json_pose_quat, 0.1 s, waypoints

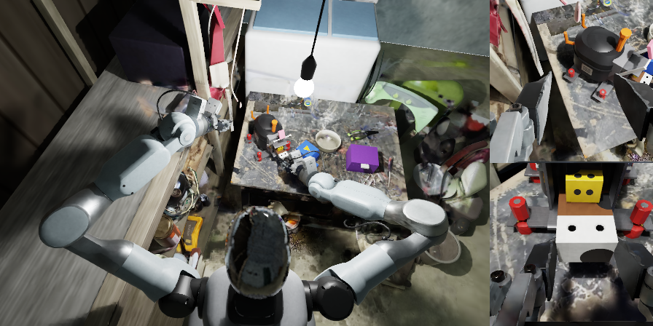R 614 -129 88, 76 41 -51, 47 -88 0, 42. L 583 121 384, 68 -35 -64, -46 -89 0, 50. Camera -97 19 1188, 52 2 -85, 3 -100 -1
{"right": {"position": [0.614, -0.129, 0.088], "rotation": [0.119, -0.843, -0.213, -0.479], "gripper": 0.042}, "left": {"position": [0.583, 0.121, 0.384], "rotation": [0.100, 0.880, -0.217, 0.411], "gripper": 0.050}}

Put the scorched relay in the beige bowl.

{"right": {"position": [0.586, -0.143, 0.088], "rotation": [0.118, -0.845, -0.211, -0.478], "gripper": 0.029}, "left": {"position": [0.584, 0.120, 0.385], "rotation": [0.103, 0.881, -0.218, 0.406]}}
